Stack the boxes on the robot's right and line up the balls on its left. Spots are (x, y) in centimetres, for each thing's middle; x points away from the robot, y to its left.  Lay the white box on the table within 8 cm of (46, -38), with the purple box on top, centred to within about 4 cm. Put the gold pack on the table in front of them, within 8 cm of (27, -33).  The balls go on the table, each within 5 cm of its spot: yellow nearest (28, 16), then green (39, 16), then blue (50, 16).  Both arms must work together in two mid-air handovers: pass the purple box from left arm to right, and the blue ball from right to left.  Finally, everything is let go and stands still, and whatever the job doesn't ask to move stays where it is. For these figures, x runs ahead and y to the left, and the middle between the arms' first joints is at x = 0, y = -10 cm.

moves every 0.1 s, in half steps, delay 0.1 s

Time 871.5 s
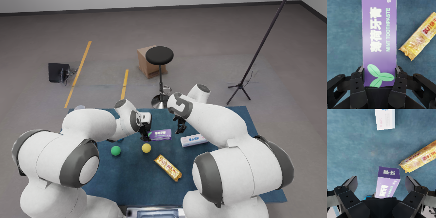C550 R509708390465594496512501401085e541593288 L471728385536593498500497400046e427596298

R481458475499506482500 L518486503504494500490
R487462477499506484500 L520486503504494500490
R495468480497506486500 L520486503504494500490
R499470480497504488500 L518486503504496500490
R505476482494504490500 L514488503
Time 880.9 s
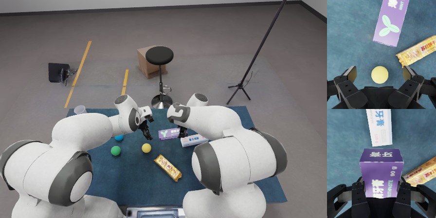C550 R517725388472596497511500401047e542594296 L471718384531595500538488408084e426594288

R581528524498492510490 L480508497474452503500
R581526528498492510490 L482512497474452503500
R581526530498492510490 L482514499474452503500
R583528532497492512490 L484516501474454503500
R583530532497492512490 L486516503474454503500
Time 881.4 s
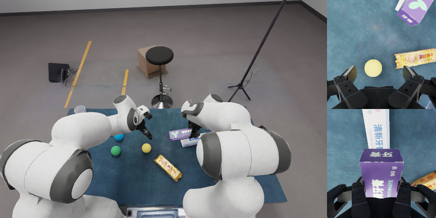C550 R534728390468594494515499401047e546596301 L467720382528596496565478427084e426594290

R579536532498492510490 L488516505472452503500
R573540531498494510490 L488516505472452503500
R557546529498494508490 L488516507474452501500
R547550526498494508490 L488516507474452501500
R531552523498494508490 L488516505474452501500
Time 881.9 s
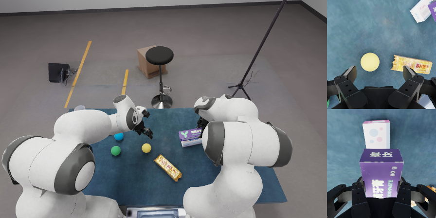C550 R549733392463593493518500402047e551598309 L465724382528596491584471455084e426595293

R523550521498494508490 L490516506472452501500
R515546519500496506490 L490516506472452501500
R511542519500496506490 L492516508474452501500
R507538518 L492516508474452501500
R505536518 L492516506474452501500
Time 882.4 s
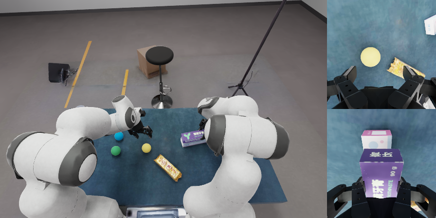C550 R552740393461591490521499402047e554601316 L462727381529595486594469488084e426596298

R505534518 L492514506472452501500
R505532518 L492514506474450499500
R505532518 L494514508474450499500
R507534518 L494514506474450499500
R507534518 L496514506474450497500
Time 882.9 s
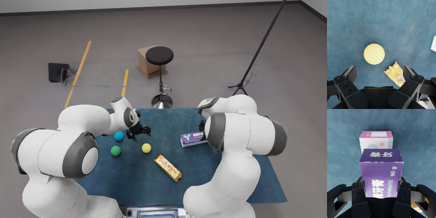C550 R552744393459591489522498402047e554603319 L460731381530593481594474521084e425597302

R507536518 L496514506474450497500
R507530518 L496514508474450497500
R507524520 L496514508474450497500
R507520520 L498514508474450497500
R505516520 L498514508474450497500
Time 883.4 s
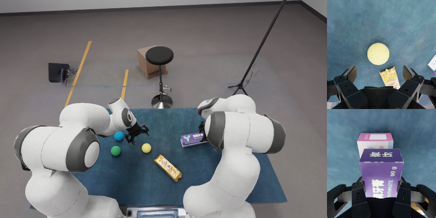C550 R552747393459591489522498402047e555604321 L458735380534591479583481553084e424598305

R505516520 L498512508476452497500
R505516518 L498512508476454497500
R503514516 L498510508476456497500
R502512510 L498510508478456497500
R500506506 L498510508478456497500
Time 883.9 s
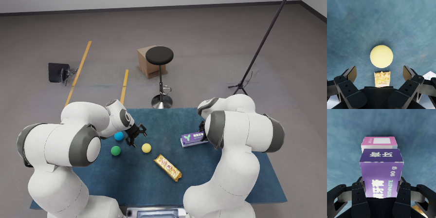C550 R553748395460591490522499402047e555605322 L456738380539589477564492577084e424600308

L498510508478456497500
L500506510484470495500
L502502510490482494500
L506496510494490494500
L508494510496494494500
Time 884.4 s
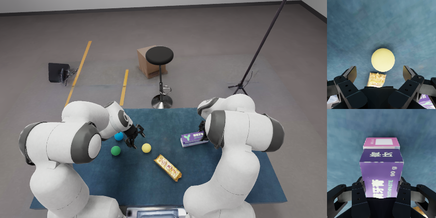C550 R553748395460591491522500402047e556606323 L454740379541588477548501588084e423601310

L508494510498496494500
L508494510498496492500
L506496508498498494500
L502498506
hold
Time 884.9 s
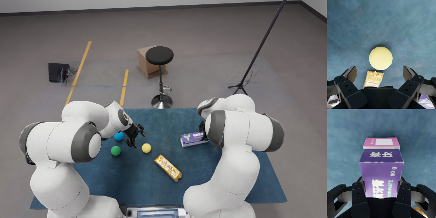C550 R553748395460591491522500402047e556606323 L455739380544587477545501589084e423601311

hold
hold
hold
hold
hold
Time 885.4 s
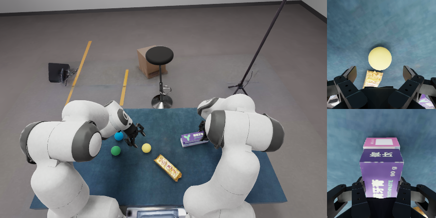C550 R553749395460591491522500402047e556606323 L455740381544587477546501589084e423601312

hold
R500500500500500500538 L506516494
R500500500500500500538 L512534491
R500500500500500500538 L519548489
R500500500500500498531 L525560487
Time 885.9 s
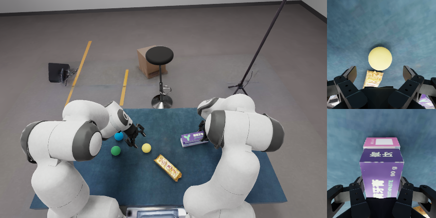C550 R553749395460591491522500402058e556606323 L456741380545586476546501589084e423602313

R508480500500500498523 L527560489
R518460503500500498515 L524556491
R512432493498508494506 L522548493504500504500
R505408480495514488500 L518540495506500504500
R499416472493512488500 L512528499506500504500
